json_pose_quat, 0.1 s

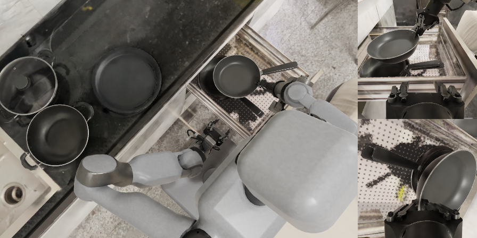R 174 -431 261, 47 -16 -87, 86 33 40, 8. L 160 -183 279, -1 -80 -60, -100 1 0, 56. Camera 171 96 1491, 12 -13 -98, -74 -67 0
{"right": {"position": [0.174, -0.431, 0.261], "rotation": [0.242, 0.573, 0.779, 0.077], "gripper": 0.008}, "left": {"position": [0.160, -0.183, 0.279], "rotation": [0.317, 0.628, -0.637, 0.315], "gripper": 0.056}}

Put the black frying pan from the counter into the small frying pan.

{"right": {"position": [0.181, -0.426, 0.249], "rotation": [0.243, 0.572, 0.780, 0.079], "gripper": 0.000}}
